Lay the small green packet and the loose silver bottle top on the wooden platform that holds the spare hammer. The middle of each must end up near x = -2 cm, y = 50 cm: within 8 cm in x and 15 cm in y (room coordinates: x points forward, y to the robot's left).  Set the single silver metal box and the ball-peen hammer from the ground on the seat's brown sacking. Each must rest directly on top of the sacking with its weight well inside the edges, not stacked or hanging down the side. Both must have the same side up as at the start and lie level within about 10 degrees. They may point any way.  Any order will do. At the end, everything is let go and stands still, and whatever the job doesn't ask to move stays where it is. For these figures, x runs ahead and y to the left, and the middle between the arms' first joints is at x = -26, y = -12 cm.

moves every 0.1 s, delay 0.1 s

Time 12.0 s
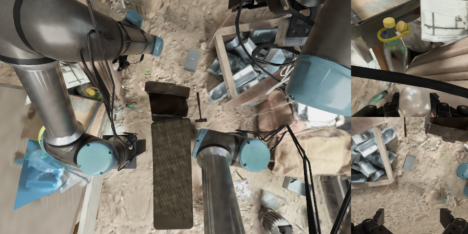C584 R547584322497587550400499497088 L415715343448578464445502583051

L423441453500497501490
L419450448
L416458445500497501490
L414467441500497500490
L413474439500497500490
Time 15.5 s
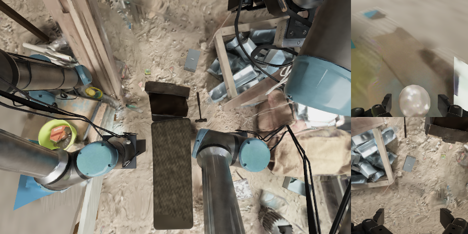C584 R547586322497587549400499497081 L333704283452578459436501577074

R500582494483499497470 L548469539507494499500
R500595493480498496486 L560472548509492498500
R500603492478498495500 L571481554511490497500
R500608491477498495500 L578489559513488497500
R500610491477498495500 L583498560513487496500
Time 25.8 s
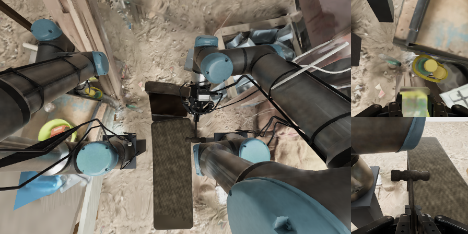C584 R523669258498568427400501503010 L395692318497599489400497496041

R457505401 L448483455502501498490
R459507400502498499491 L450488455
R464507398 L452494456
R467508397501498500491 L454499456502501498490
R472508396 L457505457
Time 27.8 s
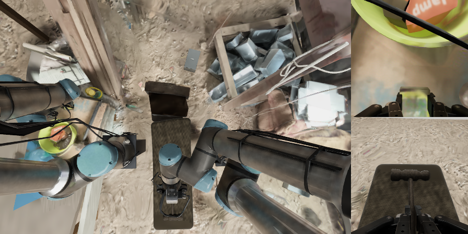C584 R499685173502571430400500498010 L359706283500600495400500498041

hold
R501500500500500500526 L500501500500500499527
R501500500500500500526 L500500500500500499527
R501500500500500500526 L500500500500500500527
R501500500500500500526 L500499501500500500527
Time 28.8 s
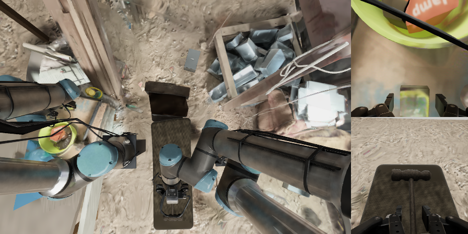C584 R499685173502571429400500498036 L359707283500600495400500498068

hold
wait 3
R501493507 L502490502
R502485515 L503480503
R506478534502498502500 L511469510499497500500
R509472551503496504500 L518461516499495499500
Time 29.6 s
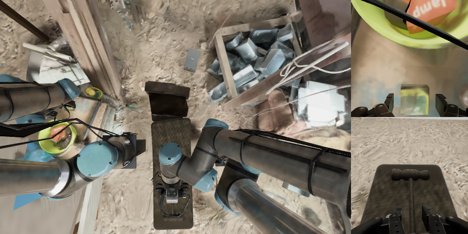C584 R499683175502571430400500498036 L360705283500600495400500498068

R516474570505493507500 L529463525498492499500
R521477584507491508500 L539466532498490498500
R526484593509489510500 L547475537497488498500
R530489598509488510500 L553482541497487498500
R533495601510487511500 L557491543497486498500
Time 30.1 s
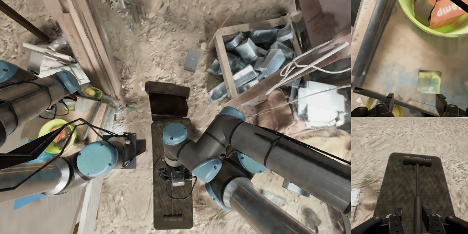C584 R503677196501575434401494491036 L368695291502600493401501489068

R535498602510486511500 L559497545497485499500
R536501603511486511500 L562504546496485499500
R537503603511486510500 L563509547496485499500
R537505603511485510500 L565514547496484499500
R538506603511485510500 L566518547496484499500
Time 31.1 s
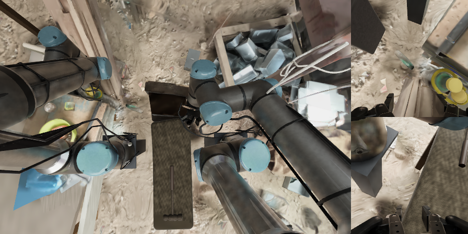C584 R524678258500589454411479459036 L406700319507599487409501458068

R536519603513484508500 L574536550495484501500
R534523602513483507500 L575538551495483501500
R533526602514483506500 L576540551495483501500
R530532601514483505500 L577541552495483501500
R528536600515483505500 L578542553495483501500
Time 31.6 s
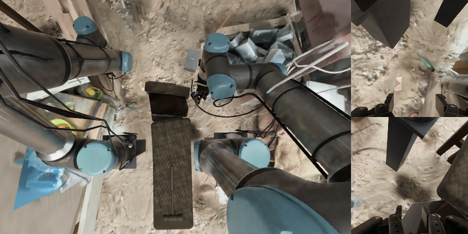C584 R534684289500594466422479442036 L428711334509598483418498443068

R525542599515483504500 L579544553495483501500
R523547597516483503500 L579544553494483501500
R520553595516483502500 L580545553494483502500
R518557593517483501500 L579546553494482502500
R516562590517483501500 L579546553494482502500
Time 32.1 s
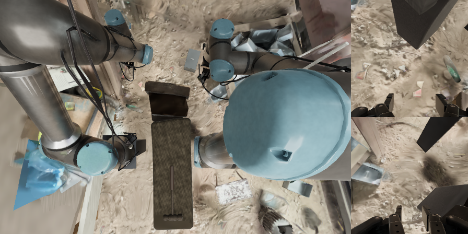C584 R542697319500598482434487426036 L452723350511597480429494430068

R514565588517483500500 L579546553494482502500
R513569585517484500500 L578547552494483502500
R512572582517484500500 L578547552494483502500
R512575579518484500500 L577548551494483502500
R512577577518485500500 L577548551494483502500
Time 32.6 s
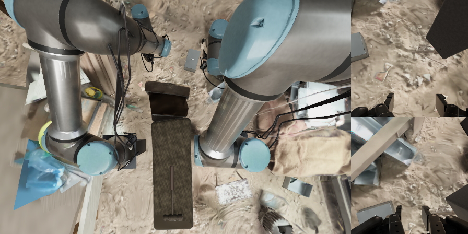C584 R546716345502600500448501415036 L475737366513596476443488419068

R512579574518485500500 L576549550493483503500
R513581572518485500500 L576549550493484503500
R513584569518486500500 L574551549493484503500
R514586567519486500500 L573552548494485503500
R513585561518487500500 L568553545494486503500
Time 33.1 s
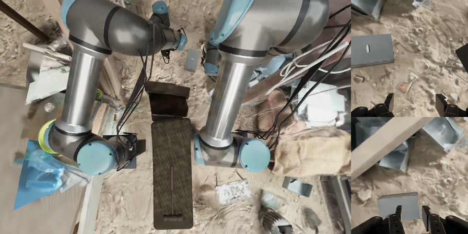C584 R550739368500598519462518409036 L498751382515595473459481411068

R513584555517488500500 L563554541495487503500
R511579545514490500500 L553553534495488502500
R510574537512492500500 L544551528496490502500
R507564526508494500500 L532548520497493501500
R505556517506496500500 L523544513498495501500
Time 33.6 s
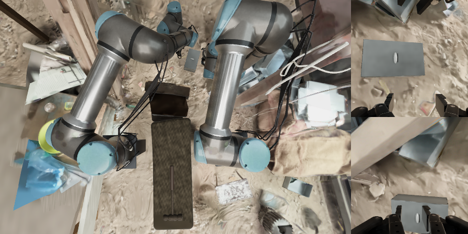C584 R554763385497594535473533410036 L516766394516594470471475407068

R503540510503497500500 L514533508499497501500
R501526505 L508523503
R500515502 L504514501
R500508500 L502508500
R500504499 L500505499
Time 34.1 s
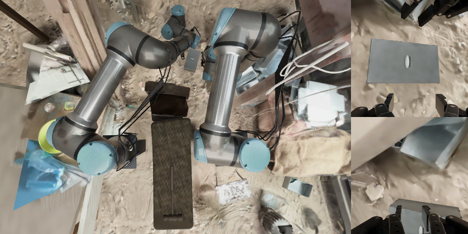C584 R555775388497592538475536410036 L521775397517594470475474407068

R500502499 L500503499
L499502499
hold
hold
hold
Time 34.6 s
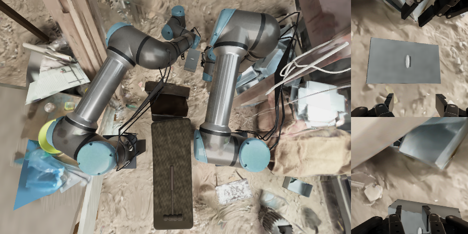C584 R555776388496592538476536410036 L521776397516594469475474407068

hold
hold
hold
hold
hold
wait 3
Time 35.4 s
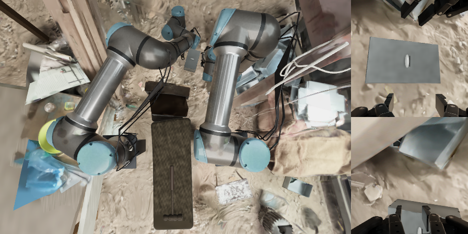C584 R555775388496592538476536410036 L520776396516594469475474407068

hold
R499514500 L501512501500500500467
R499526500 L500525500500499500467
R498540500 L501538500500499500467
R497550499500500499500 L501550498
R494547500 L504547498500499500476
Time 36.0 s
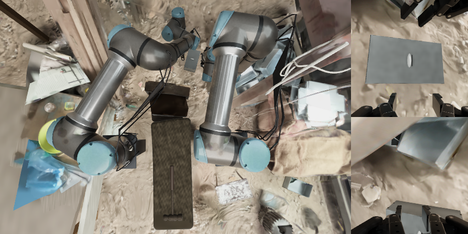C584 R555780389496592538475536410036 L521780397516594469475474407052

R492541500 L507542497500500500491
R492529500 L508530496
R492519500 L508519496
R493511500 L507512496
R494507500 L506507496
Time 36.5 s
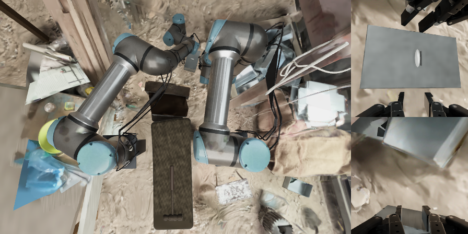C584 R553790389497592539476537410036 L522790397517594470475474407035

R494505499 L505505496
R494504499 L505504496
R496503499 L504503497
R497503498 L503503497
R498503498 L502502498
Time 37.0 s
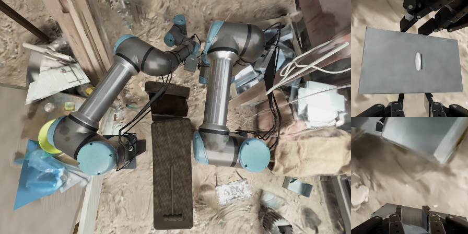C584 R552791390497592539476537410036 L524791396517594470475474407035

R499503498 L501503497
R499503498 L501503498
R499503498 L501503498
R499502498 L501503498
L501502498
hold
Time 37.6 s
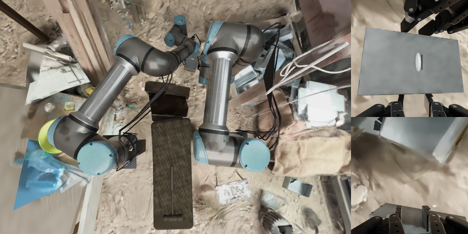C584 R551791389497592539476537410036 L524792396516594470475474407035

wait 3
R498499501 L502500499
R497499501 L503500499
R497488500 L502489498
R497477500 L502478497
R495456497500497501500 L500457494500498500500
R495437498501496501500 L499436493500496499500
R492420492501494501500 L495419486500494499500
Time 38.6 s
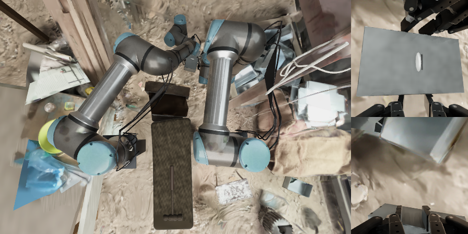C584 R551788388497593538476536410035 L523788394516594469476473407035

R489408487501492501500 L492408479500492499500
R486402482501490500500 L488401472500491499500
R483399477501489500500 L486398467501490499500
R481398473501489500500 L484397463501490499500
R479398469501490501500 L482397460501490499500
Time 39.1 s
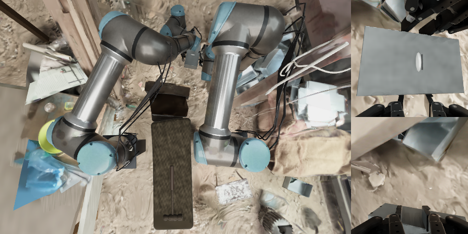C584 R548762384494592538483536408035 L520762388518594470483473405035

R478399466501491501500 L481398458501492499500
R478399463501493501500 L481398457501493499500
R477400460501495500500 L481399456501495499500
R477400458501496500500 L481399455500497499500
R477401456500498500500 L480400455
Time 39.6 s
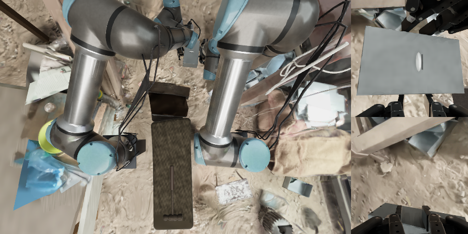C584 R542732374491592537491537407035 L514733375521594472491473404035

R478402453500500500500 L481400454500501499500
R478404450500502501500 L481402453500502499500
R478405447500503501500 L481404451501504499500
R479412446501504501500 L482410451501505499500
R479418446501505500500 L483417452501506500500
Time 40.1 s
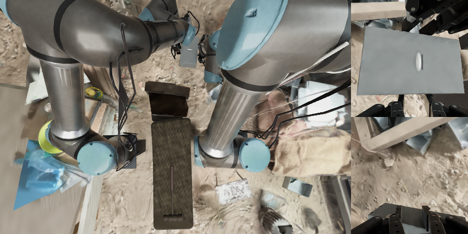C584 R536703360491592537490536407035 L508704362521594472491473404035

R481429449501505500500 L485428455501506500500
R483438452501505500500 L487437458501505500500
R487456465500504500500 L491455469500504499500
R491472476 L495470479
R494484486 L498482488
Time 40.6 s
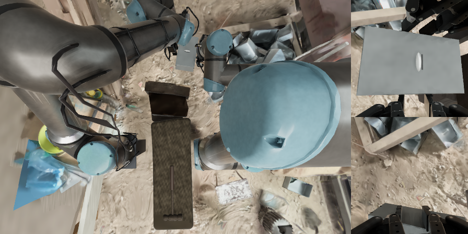C584 R531683346494592538486537408035 L503684349519594471486473405035

R496492493 L500490494
R497495496 L501494497
R498497498 L502496499
R498497499 L502496500
R498498499 L502497500
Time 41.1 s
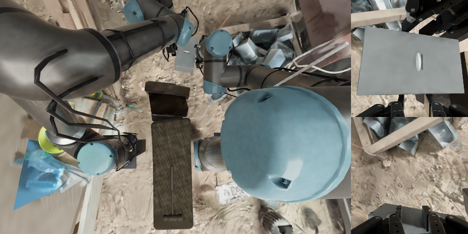C584 R530681344494592538485536408035 L503681347519594470485473405035

R495487488501501501500 L499486489501502500500
R492477476 L497476479501503500500
R488466459501503501500 L493465463501504500500
R485459446501505501500 L490458451501506499500
R484458434501506501500 L488457441501506499500
R483459427501506501500 L487458434501507499500
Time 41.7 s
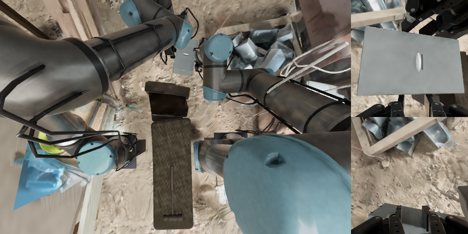C584 R528674335495592538482537409035 L501674339518594470482473405035

R483465421500506501500 L487464428500507499500
R483470418500506501500 L487469425500507499500
R484477415500506501500 L488475422500507499500
R485482413500506501500 L488480420500507499500
R485488412501506500500 L489486419500507499500
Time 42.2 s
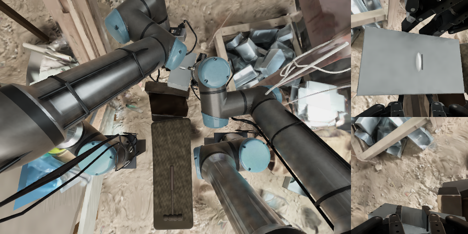C584 R524664312497592538476537410035 L496664318516594469475473407035

R486492411501506500500 L489490418500507499500
R486496411501506500500 L489495418501506499500
R486499411501506501500 L490498418501506499500
R486503412500506501500 L490501418501506498500
R486505412500506501500 L490504419501507498500
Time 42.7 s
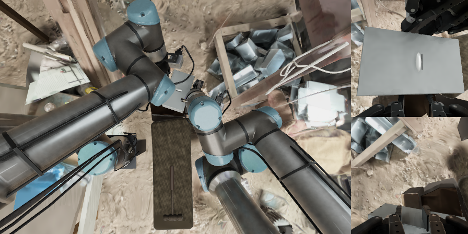C584 R519662286501592539470537412036 L492662293513594468469473409035

R486508412500507501500 L490507419500507498500
R486510412501507501500 L490509419500507498500
R486513413501507501500 L491513420500507498500
R486517414501507501500 L491516421500507498500
R486523420501506501500 L492523425500507498500
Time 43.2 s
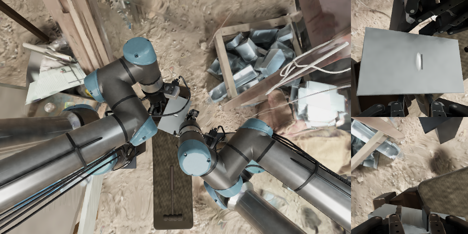C584 R515665259503592538463537414036 L488665269511594467463473411035

R486527425501506501500 L492528429500506499500
R488532439501505501500 L494533442500505499500
R489535451501504501500 L496536452500504498500
R491533467501503501500 L498534467500503498500
R493531479 L500531478
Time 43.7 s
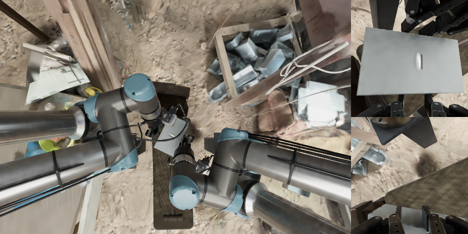C584 R511674238506592538459537417036 L486674249509594467458473413035

R495522489 L501522488
R496514495 L502513493
R497506498 L503506497
R497502500 L503502498
R497500501 L503500499
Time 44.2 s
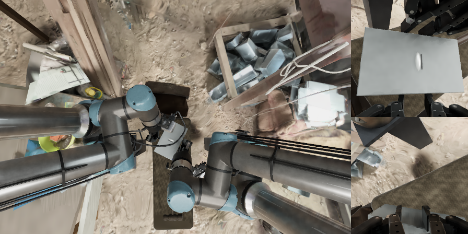C584 R510680234507592538458537417036 L485681245509594467457473414035

R497499501 L503499499
R497498501 L503498499
R497498501 L503498499
R501495500 L499495503
R505493499 L495493506
R507482504 L493482513
R509473510 L491473519
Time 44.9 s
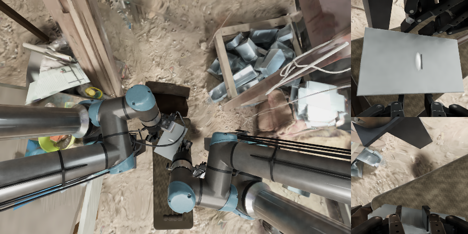C584 R511680234506592538457537418036 L485680246510594466456474414035

R508464520 L491464529
R505456529 L492456536
R504456535 L493457540
R503459538 L493459543
R503466536 L494466541
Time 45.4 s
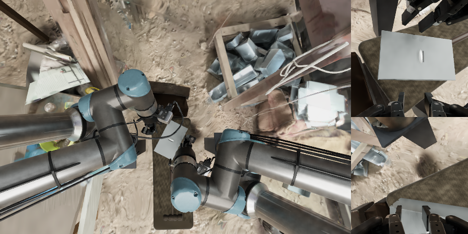C584 R513670240506592539457537418036 L483670254510594466456474414035

R503472534 L494472538
R502480525 L495481528
R502487516 L497488519
R501492509 L498493511
R501496505 L498497506
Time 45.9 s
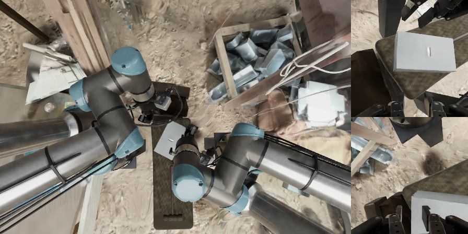C584 R513662248506592539457537418036 L481662264510594466456474414035

R500497502 L499498503
R500498501 L499499502
hold
hold
hold
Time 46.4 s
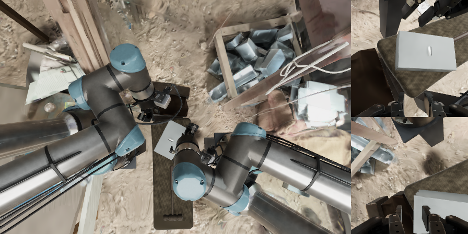C584 R514661249506592539457537418036 L481662265510594466456474414035

hold
hold
hold
hold
hold
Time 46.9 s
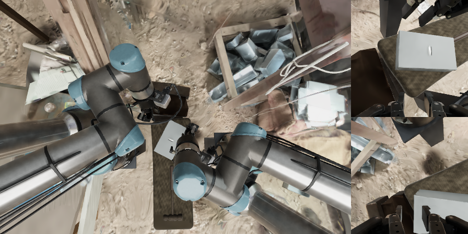C584 R514661249506592539457537418036 L481662265510594467456474414035

hold
hold
hold
hold
hold
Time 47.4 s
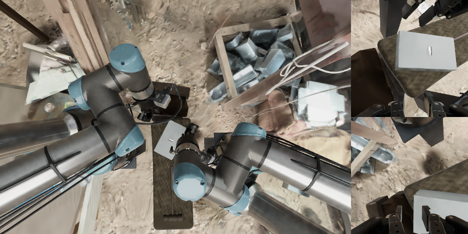C584 R514661249506592539457537418036 L481662265510594467456474414035

hold
hold
hold
hold
hold
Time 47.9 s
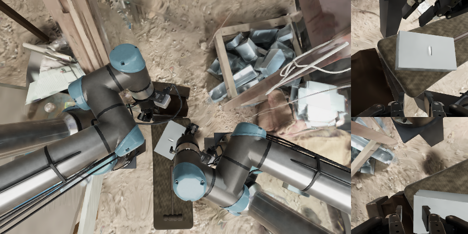C584 R514661249506592539457537418036 L481662265510594467456474414035

done
